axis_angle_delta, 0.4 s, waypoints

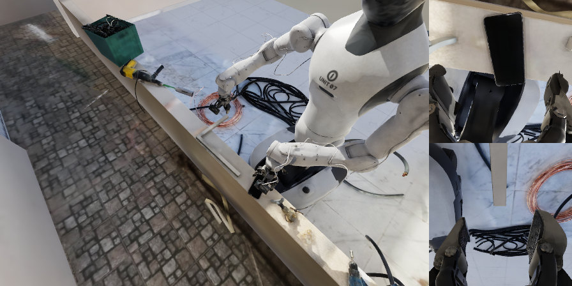R 246 -483 110, -1 1 -100, 23 -97 -1, 69. L 336 81 135, 20 9 -98, 38 -93 -1, 101. Camera 742 273 1092, -26 -47 -84, -87 49 0

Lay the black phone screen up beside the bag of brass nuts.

right position: 0.0 0.0 0.0; rotation: 0.79 0.36 0.50 0.1; gripper: 7.0
left position: 0.2 -1.4 -0.9; rotation: -0.14 0.04 0.99 5.6; gripper: 10.2
